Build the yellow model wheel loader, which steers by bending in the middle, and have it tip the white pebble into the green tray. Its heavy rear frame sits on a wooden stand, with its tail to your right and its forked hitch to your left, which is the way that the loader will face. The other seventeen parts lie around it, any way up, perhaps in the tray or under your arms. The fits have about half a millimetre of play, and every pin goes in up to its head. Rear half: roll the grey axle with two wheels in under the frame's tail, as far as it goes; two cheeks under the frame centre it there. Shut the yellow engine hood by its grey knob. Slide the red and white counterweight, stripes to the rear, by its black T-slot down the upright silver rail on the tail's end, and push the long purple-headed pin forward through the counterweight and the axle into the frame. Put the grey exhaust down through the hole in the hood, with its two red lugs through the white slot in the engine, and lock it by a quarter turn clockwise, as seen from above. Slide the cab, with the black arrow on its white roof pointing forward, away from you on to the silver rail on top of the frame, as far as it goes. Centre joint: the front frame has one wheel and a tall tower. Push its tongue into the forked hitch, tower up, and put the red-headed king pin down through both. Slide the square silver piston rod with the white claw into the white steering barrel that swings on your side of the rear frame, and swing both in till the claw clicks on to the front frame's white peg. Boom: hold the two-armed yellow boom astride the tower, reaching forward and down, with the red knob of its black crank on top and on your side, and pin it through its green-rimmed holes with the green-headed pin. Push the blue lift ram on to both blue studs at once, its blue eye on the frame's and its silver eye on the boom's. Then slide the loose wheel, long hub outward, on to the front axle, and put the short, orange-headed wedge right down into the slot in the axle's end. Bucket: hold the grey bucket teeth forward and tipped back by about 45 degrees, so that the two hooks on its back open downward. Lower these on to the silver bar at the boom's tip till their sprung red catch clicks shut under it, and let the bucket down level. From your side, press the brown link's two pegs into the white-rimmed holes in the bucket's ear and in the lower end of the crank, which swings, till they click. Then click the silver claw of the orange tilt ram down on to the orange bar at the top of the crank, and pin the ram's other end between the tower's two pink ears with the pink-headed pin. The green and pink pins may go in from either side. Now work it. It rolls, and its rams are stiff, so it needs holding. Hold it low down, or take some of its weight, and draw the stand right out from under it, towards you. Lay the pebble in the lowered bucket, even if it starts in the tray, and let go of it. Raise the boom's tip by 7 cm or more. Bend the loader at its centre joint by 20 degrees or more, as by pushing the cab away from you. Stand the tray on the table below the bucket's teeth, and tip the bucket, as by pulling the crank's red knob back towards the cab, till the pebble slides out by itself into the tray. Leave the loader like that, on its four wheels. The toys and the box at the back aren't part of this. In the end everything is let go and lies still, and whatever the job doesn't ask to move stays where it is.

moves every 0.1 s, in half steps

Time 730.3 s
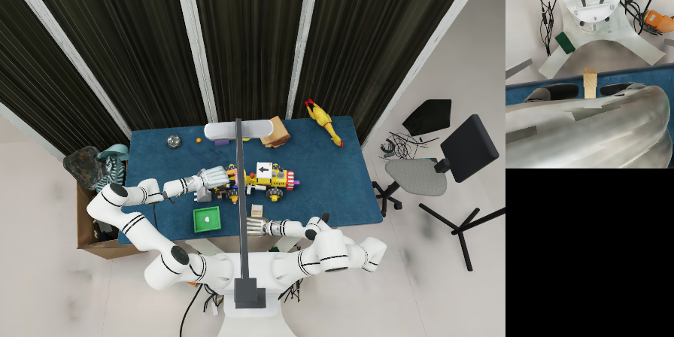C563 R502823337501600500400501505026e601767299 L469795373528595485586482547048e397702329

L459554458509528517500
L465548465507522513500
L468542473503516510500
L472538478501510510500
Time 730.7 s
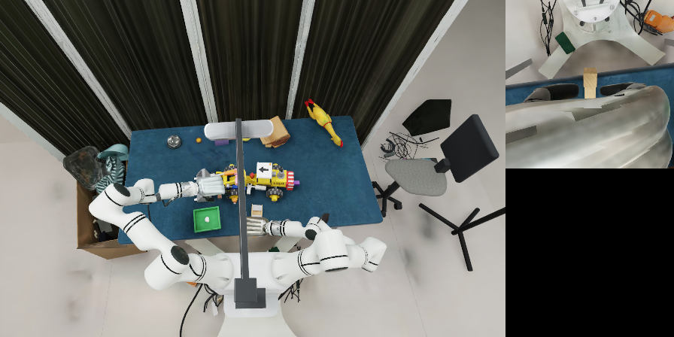C563 R502823337501600500400501505026e601767299 L463801368519597489594485530047e398705331

L475534482501508510500
L481530482499506508500
L481528486500504506500
L483526487500504506500
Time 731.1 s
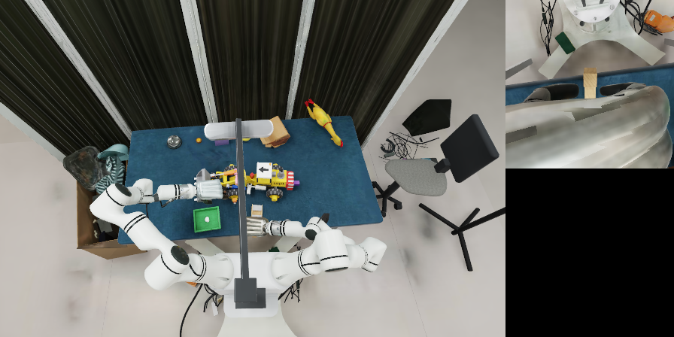C563 R502823337501600500400501505026e601767299 L461804366516598490596487523047e398706331

L483526489500504506500
L485526489500502506500
L485526489500502506500
L487522489498500506500
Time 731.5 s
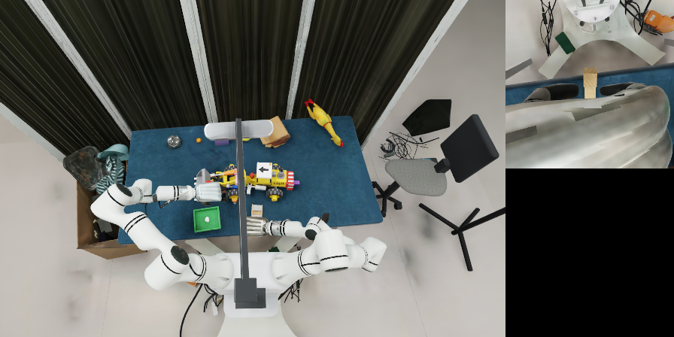C563 R502823337501600500400501505026e601767299 L459806364514599491598488518047e398707331

L491518493498496506500
L492516495498496504500
L492516497498496504500
L492516499498496504500
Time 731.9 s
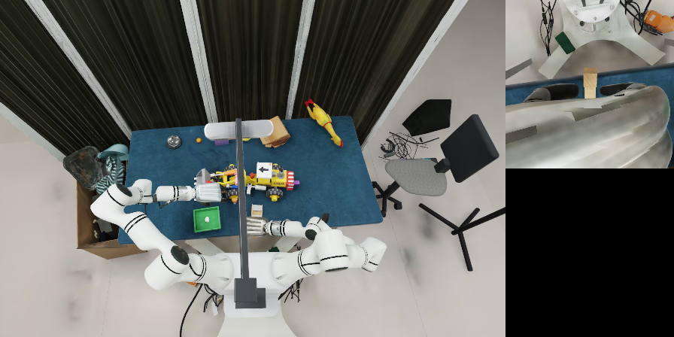C563 R502823337501600500400501505026e601767299 L459806364514599492598488518047e398707331

L492516497496496504500
L492516495496496504500
L492516495498496504500
L494516496498496504500
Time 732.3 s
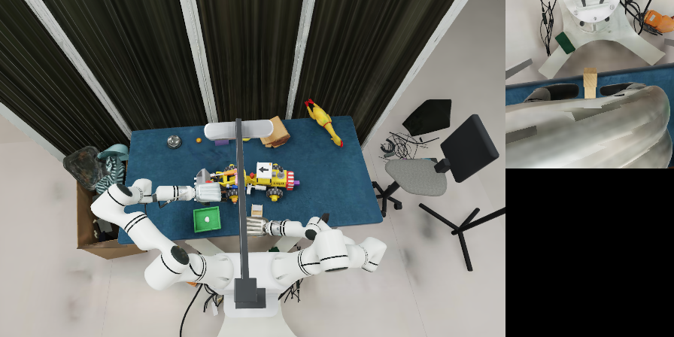C563 R502823337501600500400501505026e601767299 L459806364514599491598488518047e398707331

L494516496496496504500
L492516495496496504500
L492516495498496504500
L492516495498496504500
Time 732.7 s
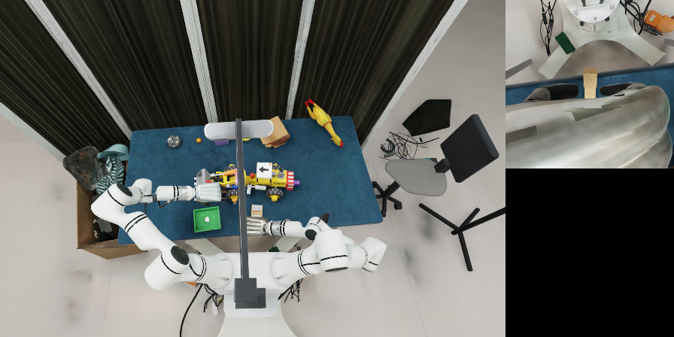C563 R502823337501600500400501505026e601767299 L459806364514599491598488518047e398707332

L492516495496494504500
L492516495496494504500
L492516495498496504500
L492516497498496504500
L492516497496496504500
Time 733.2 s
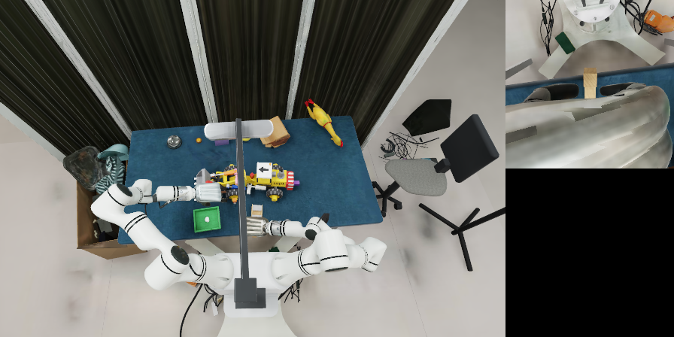C563 R502823337501600500400501505026e601767299 L459806364514599491598488518047e398707331

L492516497496496504500
L492516495498496504500
L492516495498496504500
L492516495498496504500
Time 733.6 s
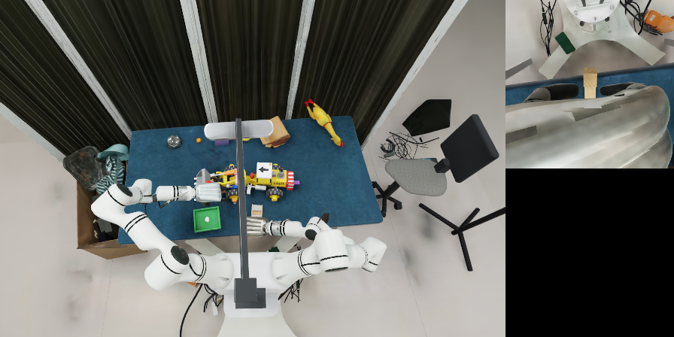C563 R502823337501600500400501505026e601767299 L459806364514599491598488518047e398707332

L492516495498494504500
L492516495496494504500
L492514497496496504500
L492514499498496504500
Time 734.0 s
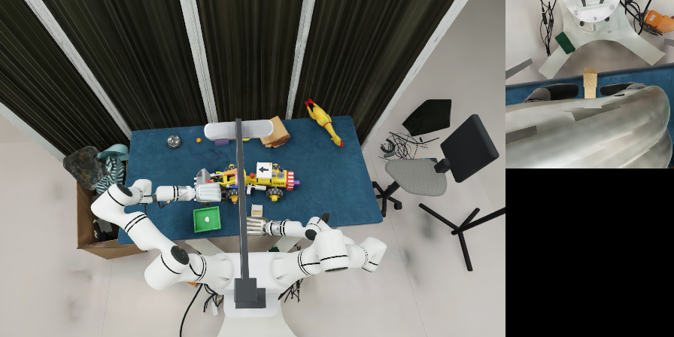C563 R502823337501600500400501505026e601767299 L459806364514599491598488518047e398707331

L492516497498496504500
L492516495498496504500
L475536484503508510500
L458558470507520515500
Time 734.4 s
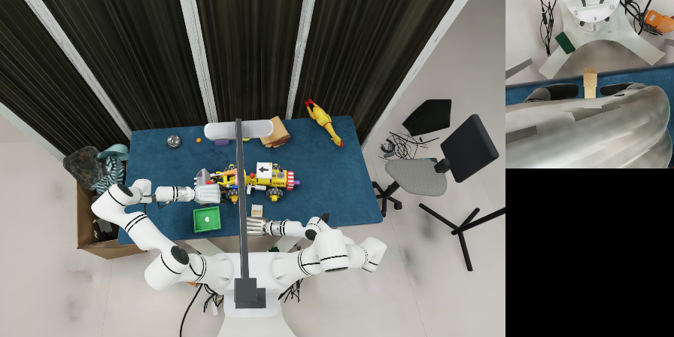C563 R502823337501600500400501505026e601767299 L457809363511599494599490512047e398708332

L466548475503514510500
L468548477503512510500
L464556475507516511500
L464558473505516510500
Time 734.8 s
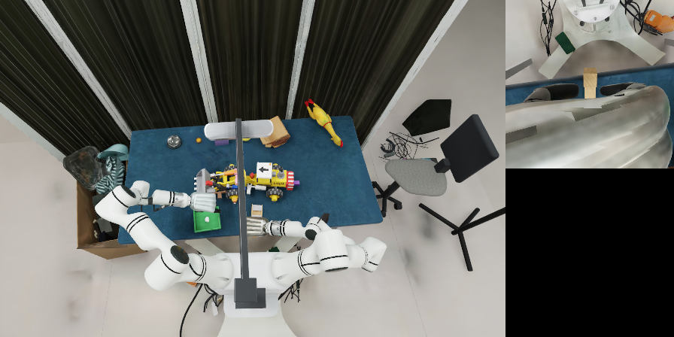C563 R502823337501600500400501505026e601767299 L450817359505600499600495497047e398714333

L477550482501508508500
L487548489501502506500
L489544491
L489538491500500506500
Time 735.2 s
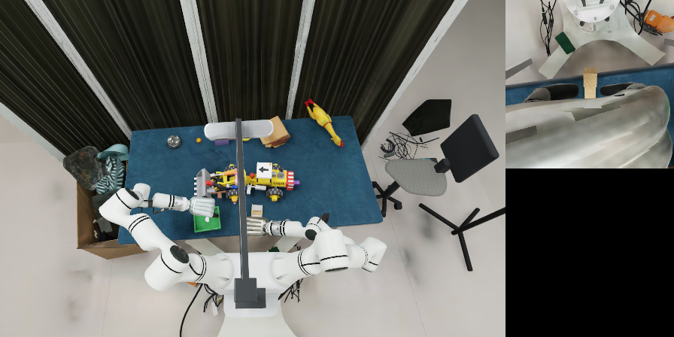C563 R502823337501600500400501505026e601767299 L448823357503600501600497493047e399719333

L489534493
L491530493
L491528493
L493528493500500504500
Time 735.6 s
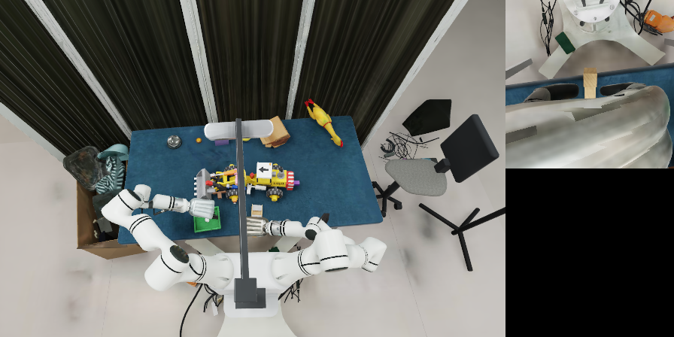C563 R502823337501600500400501505026e601767299 L448826357502600501600498491047e399722333

L493528493
L493526493
L493520493
L494516496
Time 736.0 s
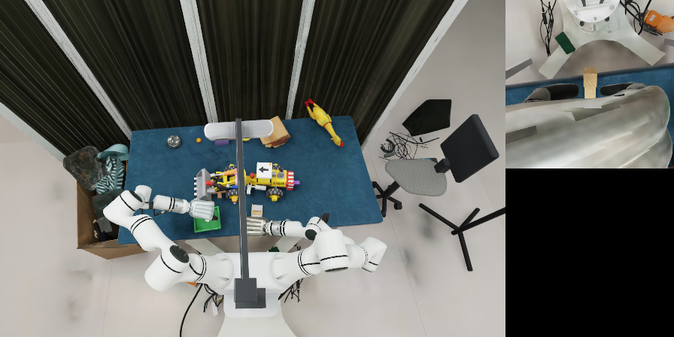C563 R502823337501600500400501505026e601767299 L447828357502600501600499490047e400724333

L494514496
L494514496
L494514496
L494514496
L494514496
L498508498
